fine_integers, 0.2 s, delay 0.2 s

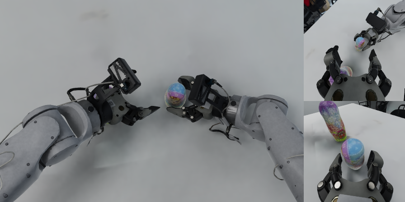R 526 -68 56, 42 86 -28, 89 -45 -6, 79. L 507 11 170, 44 -77 -47, -87 -49 -1, 87. Camera 240 20 1005, 28 -3 -96, -10 -99 0
52641,-6834,5572,-18025,-10520,-12974,7924,50666,1148,16979,20064,-11757,12086,8718

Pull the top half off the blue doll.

52491,-6782,3476,-17849,-9696,-12979,7948,49458,-4458,11970,20379,-11781,11787,8786
